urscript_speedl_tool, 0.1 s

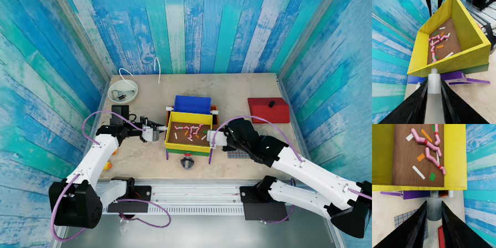R 124 663 329, -44 67 60, 9 -63 77, 23. L -124 662 358, 85 45 28, -8 64 -77, 23. Camera 852, -2 87 49, 100 2 0

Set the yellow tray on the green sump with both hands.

speedl(in_tool([0.000, 0.000, 0.000, 0.00, 0.00, 0.00]), a=5) # right
rq_move(255) # right
speedl(in_tool([0.000, -0.002, 0.003, 0.03, -0.06, -0.03]), a=5) # left
rq_move(255) # left
